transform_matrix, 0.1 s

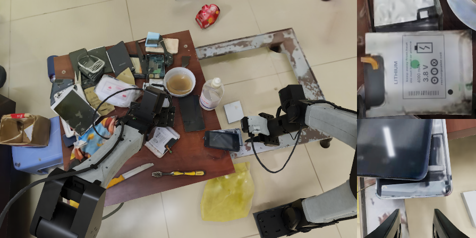R 274 -277 12, 9 55 -83, 98 -20 -3, 31. L 443 10 19, 52 -20 -83, -36 -93 0, 97. Camera 146 12 768, 31 -9 -95, -25 -97 1
right matrix: 0.184 0.979 0.091 0.274 0.808 -0.203 0.553 -0.277 0.559 -0.029 -0.829 0.012; gripper: 0.031
left matrix: 0.777 -0.363 0.515 0.443 -0.302 -0.932 -0.200 0.010 0.553 0.000 -0.833 0.019; gripper: 0.097

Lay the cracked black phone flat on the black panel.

right matrix: 0.185 0.979 0.090 0.274 0.808 -0.204 0.553 -0.277 0.559 -0.029 -0.829 0.012; gripper: 0.030
left gripper: 0.096
